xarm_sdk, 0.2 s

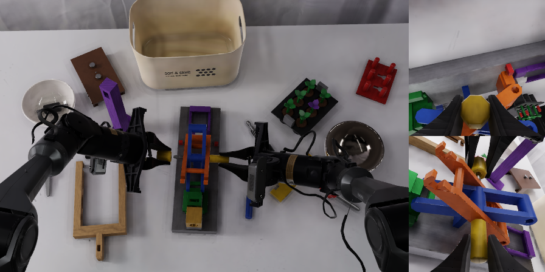R 392 -62 79, 35 84 -42, 83 -7 55, 15. L 407 67 74, 14 -65 -75, 97 -7 25, 22. Camera -3 -4 968, 45 -1 -89, -3 -100 0
right.set_servo_cartesian([392.3, -61.9, 78.8, 126.9, -46.2, 129.1])
right.set_gripper_position(125)
left.set_servo_cartesian([407.1, 67.4, 73.9, 161.6, 38.2, 74.1])
left.set_gripper_position(183)

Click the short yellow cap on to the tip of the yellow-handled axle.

right.set_servo_cartesian([392.3, -61.9, 78.8, 126.7, -46.2, 129.3])
right.set_gripper_position(0)
left.set_servo_cartesian([406.7, 64.4, 73.7, 162.0, 38.2, 74.5])
left.set_gripper_position(0)
